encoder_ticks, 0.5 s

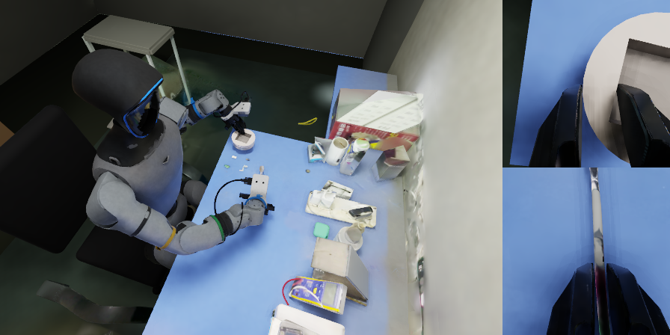R joints -59 -2 56 39 15 17 47, 254 123 29, -10 73 -68, 99 13 -1, 8. L joints 20 26 54 -30 17 67 -70, 124 359 65, 58 7 -81, 14 -99 1, 20. Camera 341 -273 782, -16 54 -82, 96 29 1
1378,2023,2685,2494,2216,2246,2584,8,2281,2342,2659,1703,2242,2807,1252,20

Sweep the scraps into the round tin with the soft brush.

1378,2022,2677,2479,2220,2247,2580,0,2281,2342,2659,1703,2242,2807,1252,0
